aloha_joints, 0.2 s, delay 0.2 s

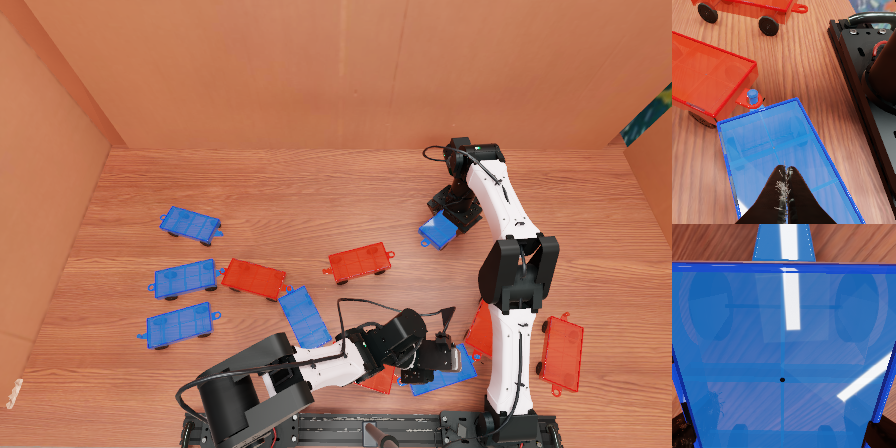R joints 6 141 133 -86 0 54, 462 -214 80, -7 0 -100, -75 -66 6, 70. L joints -63 99 40 20 28 21, 124 -156 79, -10 -83 -55, -99 11 2, 0. Camera 17 54 890, 48 2 -88, 1 -100 -2
[-1.092, 1.730, 0.690, 0.351, 0.486, 0.367, 0.00, 0.099, 2.464, 2.322, -1.494, 0.004, 0.939, 0.72]

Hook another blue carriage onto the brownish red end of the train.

[-1.092, 1.720, 0.696, 0.340, 0.486, 0.367, 0.00, 0.031, 2.251, 2.121, -1.427, -0.001, 0.549, 0.60]
